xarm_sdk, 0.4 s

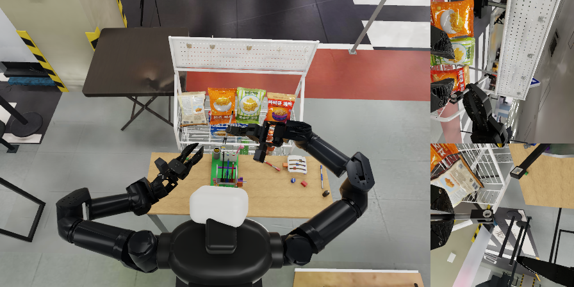R 540 -48 348, 37 80 -47, -12 55 83, 8. L 455 82 349, 78 -63 3, -62 -76 19, 33. Camera -112 20 1347, 50 -1 -86, 0 -100 1
right.set_servo_cartesian([539.8, -47.6, 348.1, 119.7, 17.4, 164.5])
right.set_gripper_position(72)
left.set_servo_cartesian([455.4, 81.9, 348.7, 80.4, -79.1, 60.4])
left.set_gripper_position(296)

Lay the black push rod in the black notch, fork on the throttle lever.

right.set_servo_cartesian([533.1, -15.8, 353.9, 123.7, 7.8, 152.2])
right.set_gripper_position(0)
left.set_servo_cartesian([455.3, 82.2, 348.5, 80.4, -79.1, 60.5])
left.set_gripper_position(287)
